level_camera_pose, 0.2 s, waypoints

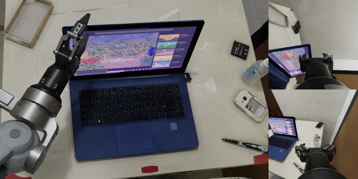R 509 699 237, -30 58 76, 93 2 36, 102. L -12 615 342, 41 4 91, 1 -100 3, 81. Camera 858, 14 94 31, 99 -15 0
R627675309470558576593502536102 L497654336541504591501400503081

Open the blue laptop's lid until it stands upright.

L495654332541504591501400504080
